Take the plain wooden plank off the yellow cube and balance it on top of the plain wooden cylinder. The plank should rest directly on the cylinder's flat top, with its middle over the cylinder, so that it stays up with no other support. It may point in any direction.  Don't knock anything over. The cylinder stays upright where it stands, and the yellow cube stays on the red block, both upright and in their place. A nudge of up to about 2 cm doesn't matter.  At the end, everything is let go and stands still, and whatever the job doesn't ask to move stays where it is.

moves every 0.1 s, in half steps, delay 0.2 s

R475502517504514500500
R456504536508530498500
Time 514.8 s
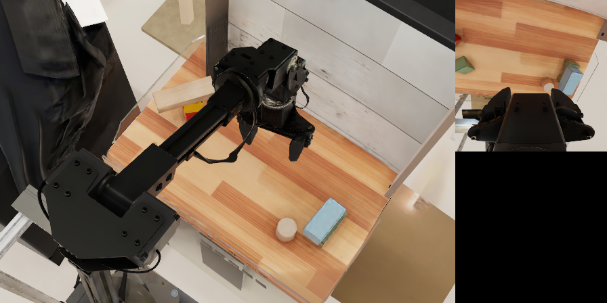C568 R520685323504598481409511541056

R458506534506524498500
R454506538508522500500
R448508544510530498500
R458508536508524498500
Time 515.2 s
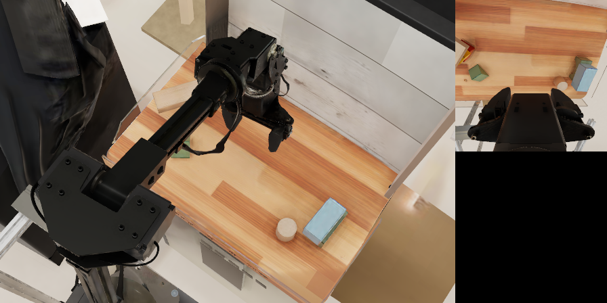C568 R513686328502598483416511553056

R456508540510522498500
R452510548512532499500
R458510544512524499500
R458512544512522497500
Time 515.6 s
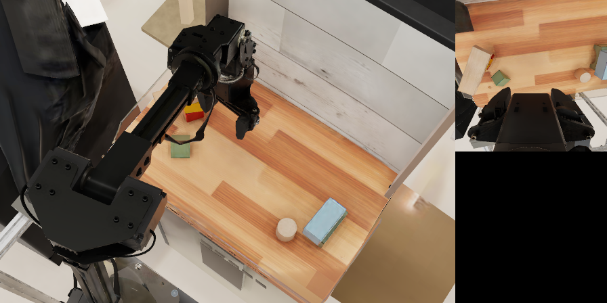C568 R503686334500599486428510569056

R452514550514532497500
R458514544512524499500
R460516542510520500500
R462518542512526501500
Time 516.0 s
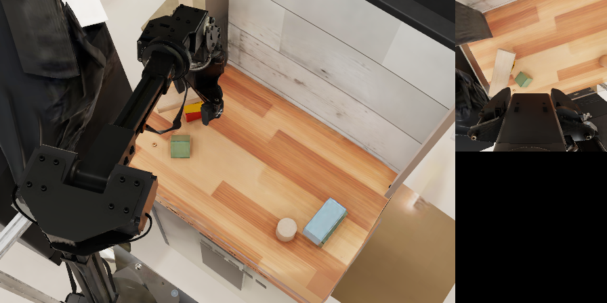C568 R492688340500600491442508581056

R464518542512522499500
R474514533510516498500
R489518524508514500500
R501524516506516500500
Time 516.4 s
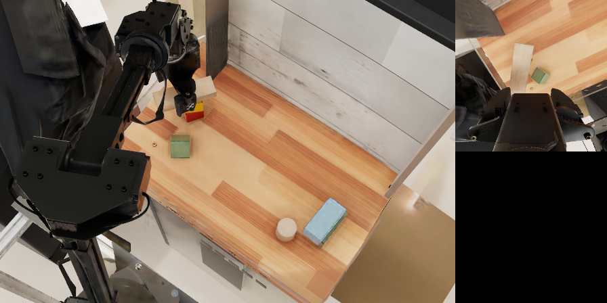C568 R485691345500600494453506588056

R503526512506518500500
R503522512506516500500
R504520510506514500500
R504522510504512500500
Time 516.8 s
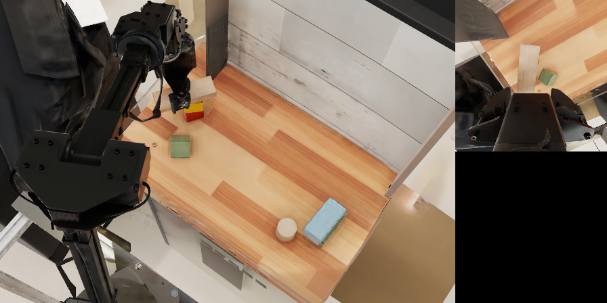C568 R485694347501600496459504591056

R504522510504514502500
R502522510504514500500
R504514508506510500500
R504510508506508500500
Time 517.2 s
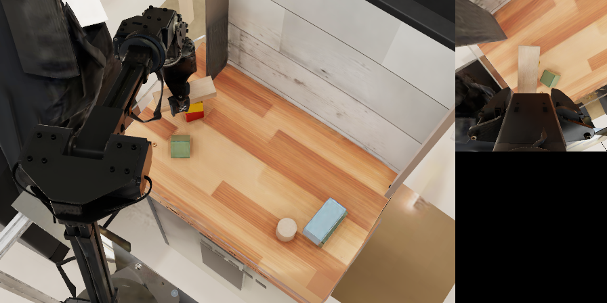C568 R485697348501600496463504593056

R504506510504508500500
R504504510506506500500
R504506510506506500500
R504504510504506500500
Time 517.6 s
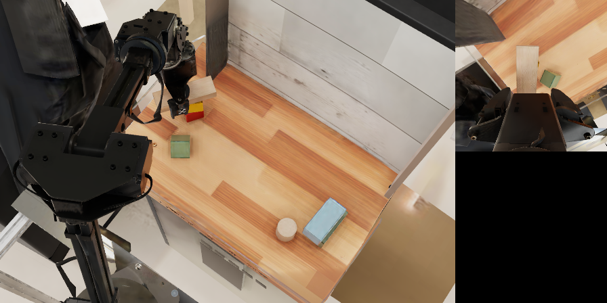C568 R484698347500600496465504594056

R502504506
R504502504
hold
hold
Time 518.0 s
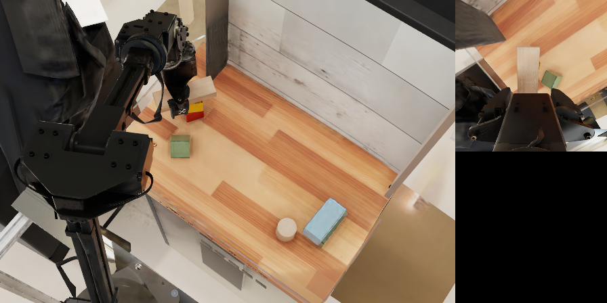C568 R484699348500600497466503594056

hold
R502506502502500500490
R502512502500500500490
R502514504500500500494
R500516504
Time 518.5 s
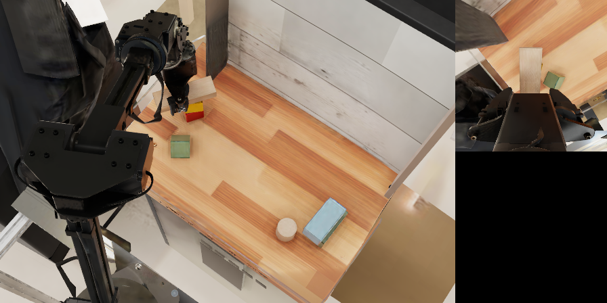C568 R484699349500600498466502594047

R500516502
R500514500
R500508500498500500460
R500504498498500500460
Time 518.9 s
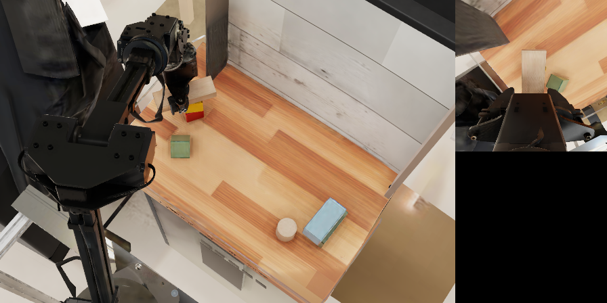C568 R485702350500600499467501594046

R500500498498500500469
R500500498498500500472
R500502498498500500472
R502502498498500500472
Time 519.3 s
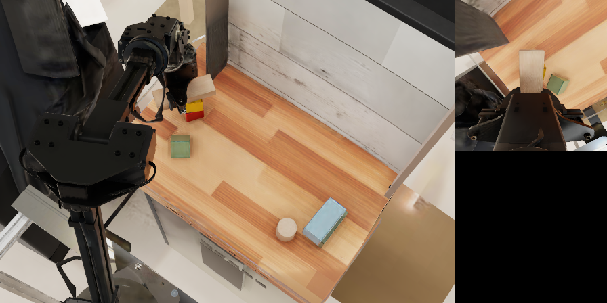C568 R485702350500600499467501594029

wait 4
R500488500
R498476502
R515464477500492502490
R532452453498482500490
R541458440498478500490
R547476432496480500490
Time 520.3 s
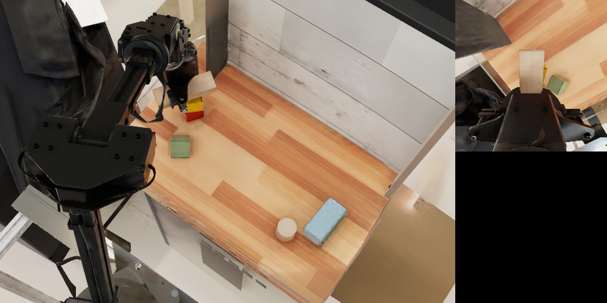C568 R487698348501600502461499592029

R545484432494480500490
R545488434496480500490
R547490432498480500490
R547492434498480500490
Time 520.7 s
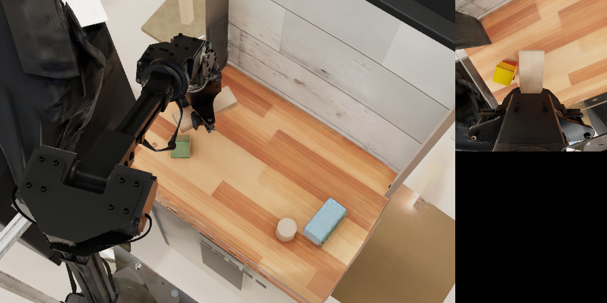C568 R494696338500600500449500586029

R549492436498480500490
R549492436500480498490
R549494438500482498490
R549496440502480498490
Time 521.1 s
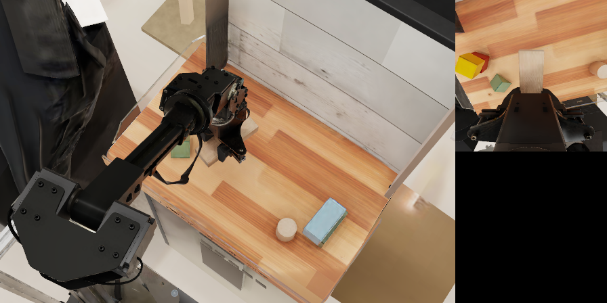C568 R502696325499600497435502576029

R549500438502480496490
R549500440502482496490
R549506442502486496490
R549514442504492496490
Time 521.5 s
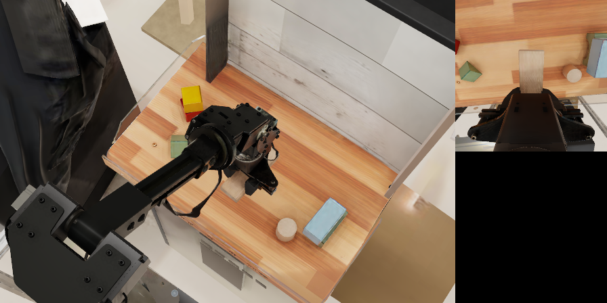C568 R511697314498600496423501564029

R545516444502494496490
R528508465
R521518477
R519530479
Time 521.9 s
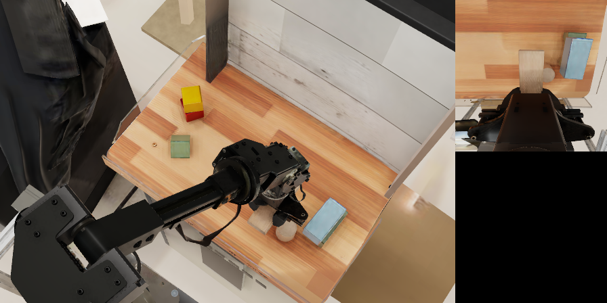C568 R519699304500600498419501559029

R515530475
R513524479
R513516487
R506516490
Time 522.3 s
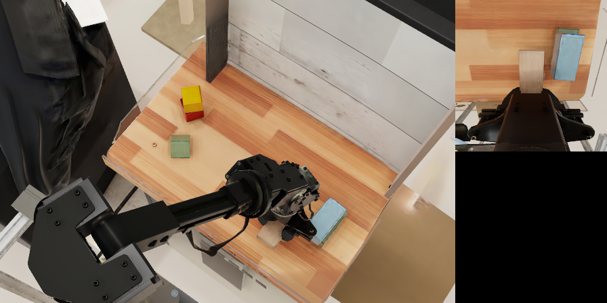C568 R522704300501600498419502559029

R504516494
R502514496
R504514498
R504514498
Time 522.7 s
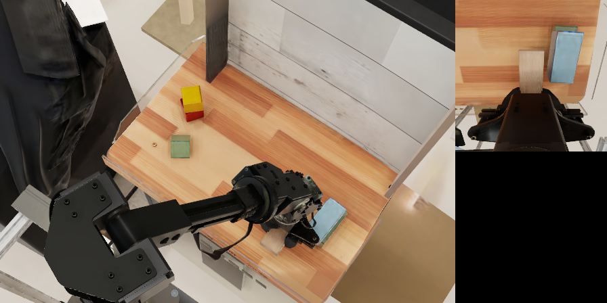C568 R523707299501600498419502559029

R502514496
R502508498
R502502498
R504500498
